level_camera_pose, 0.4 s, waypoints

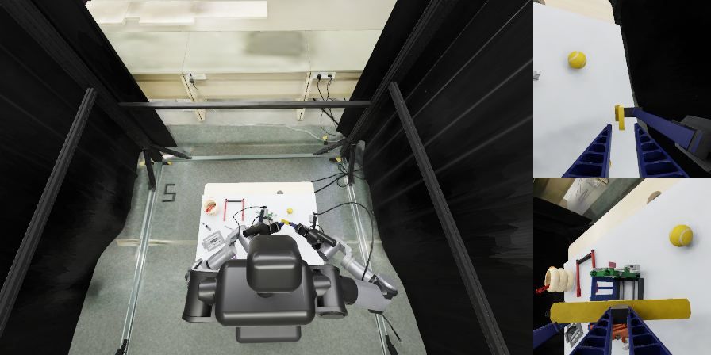R 160 1254 277, -54 58 61, 69 72 -7, 16. L 95 1220 272, 67 60 44, 70 -70 -13, 25. Camera 1440, 1 91 42, 100 -1 0
R540814319446558561569572493016 L524805318567560544570430487025

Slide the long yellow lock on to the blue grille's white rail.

R540813319446558561569572494000 L527808320567560544571431486025
